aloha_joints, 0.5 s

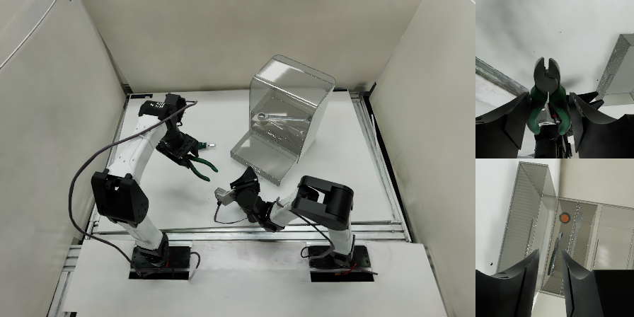R joints 67 110 37 53 48 -76, 289 -4 90, 93 28 -22, 21 8 98, 26. L joints -14 96 92 -81 0 -69, 287 201 193, 10 -2 -99, 82 -57 10, 46. Camera -184 13 956, 53 2 -85, 0 -100 -3
[-0.237, 1.668, 1.613, -1.420, 0.003, -1.198, 0.52, 1.163, 1.922, 0.647, 0.927, 0.841, -1.319, 0.29]

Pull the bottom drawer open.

[-0.237, 1.668, 1.613, -1.420, 0.003, -1.198, 0.01, 1.177, 1.919, 0.681, 0.903, 0.849, -1.313, 0.30]
